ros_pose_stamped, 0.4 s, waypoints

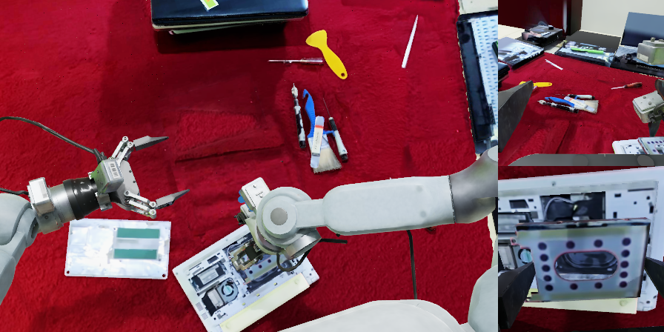R 210 -26 76, -9 15 -98, 22 -96 -17, 93. L 385 69 298, 8 -98 -17, -99 -9 9, 100. Camera 130 24 1329, 20 -6 -98, -30 -95 0
right_pose: {position: {x: 0.2105, y: -0.0260, z: 0.0759}, orientation: {x: -0.990, y: -0.114, z: 0.036, w: 0.080}}
right_gripper: {position: 0.0925}
left_pose: {position: {x: 0.3849, y: 0.0687, z: 0.2984}, orientation: {x: 0.584, y: -0.491, z: 0.453, w: 0.460}}
left_gripper: {position: 0.1004}

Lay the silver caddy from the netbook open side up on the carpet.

right_pose: {position: {x: 0.2651, y: -0.0323, z: 0.1435}, orientation: {x: -0.950, y: -0.083, z: 0.021, w: 0.300}}
right_gripper: {position: 0.0701}
left_pose: {position: {x: 0.3860, y: 0.0610, z: 0.2978}, orientation: {x: 0.546, y: -0.510, z: 0.456, w: 0.483}}
left_gripper: {position: 0.1014}
